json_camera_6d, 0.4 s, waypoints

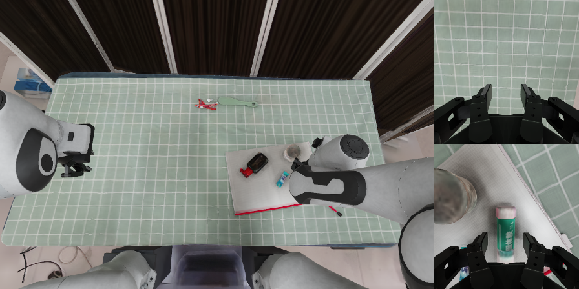R 321 113 866, -2 33 94, 88 45 -14, 50. L -379 46 679, -2 33 94, 3 94 -33, 41. Camera 878, 2 -33 -94
{"right": {"position": [0.321, 0.113, 0.866], "rotation": [0.473, -0.828, 0.301, 0.881, 0.453, -0.138], "gripper": 0.050}, "left": {"position": [-0.379, 0.046, 0.679], "rotation": [0.999, -0.022, 0.030, 0.031, 0.944, -0.329], "gripper": 0.041}}

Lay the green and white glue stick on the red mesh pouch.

{"right": {"position": [0.322, 0.105, 0.844], "rotation": [0.475, -0.827, 0.301, 0.880, 0.455, -0.137], "gripper": 0.050}, "left": {"position": [-0.379, 0.046, 0.679], "rotation": [0.999, -0.021, 0.030, 0.030, 0.944, -0.329], "gripper": 0.041}}
